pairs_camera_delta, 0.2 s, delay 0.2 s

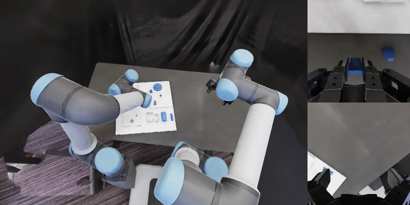R 315 -24 904, -3 48 87, 67 66 -34, 85. L -280 -23 1181, -56 44 70, 8 87 -48, 20. Camera 1080, 1 -48 -87

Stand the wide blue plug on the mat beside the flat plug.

R: position x=+0 y=+0 z=+0 | L: position x=-4 y=+7 z=+14 rotation rx=+0.0 ry=-1.3 rz=+0.4 grip=-20
